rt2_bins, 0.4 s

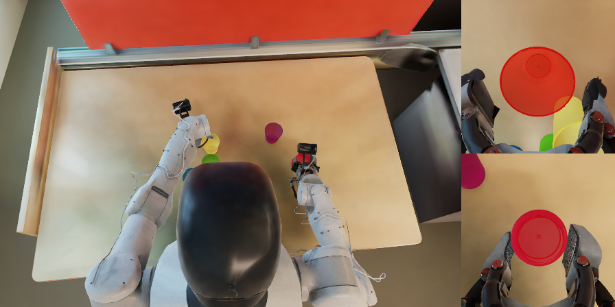R 446 -335 62, 76 -9 -64, -12 -99 -1, 60. L 601 111 71, 41 12 -91, 27 -96 0, 101. Camera 6 -10 1323, 36 -2 -93, -6 -100 0

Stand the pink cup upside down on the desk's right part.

0 128 128 128 126 128 128 71 129 128 125 127 128 128 79
